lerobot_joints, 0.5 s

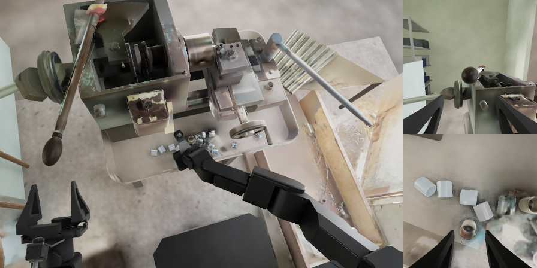R joints -39 -7 64 -51 -48 -32 48, 490 109 716, 35 24 -91, 30 -94 -13, 39. L joints 0 -37 38 121 57 -12 -34, 373 418 1208, 96 -14 26, -15 -99 0, 68. Camera 252 231 1797, 27 -20 -94, -26 -96 13
{"right_j1.pos": -38.7, "right_j2.pos": -7.1, "right_j3.pos": 63.9, "right_j4.pos": -51.5, "right_j5.pos": -48.3, "right_j6.pos": -32.0, "right_j7.pos": 47.7, "right_grip.pos": 39, "left_j1.pos": 0.2, "left_j2.pos": -36.8, "left_j3.pos": 38.0, "left_j4.pos": 121.2, "left_j5.pos": 57.3, "left_j6.pos": -12.3, "left_j7.pos": -33.8, "left_grip.pos": 68}

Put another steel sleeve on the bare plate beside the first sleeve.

{"right_j1.pos": -38.6, "right_j2.pos": -7.9, "right_j3.pos": 63.3, "right_j4.pos": -49.8, "right_j5.pos": -48.7, "right_j6.pos": -31.3, "right_j7.pos": 46.8, "right_grip.pos": 40, "left_j1.pos": 0.2, "left_j2.pos": -36.8, "left_j3.pos": 38.0, "left_j4.pos": 121.2, "left_j5.pos": 57.3, "left_j6.pos": -12.3, "left_j7.pos": -33.8, "left_grip.pos": 68}
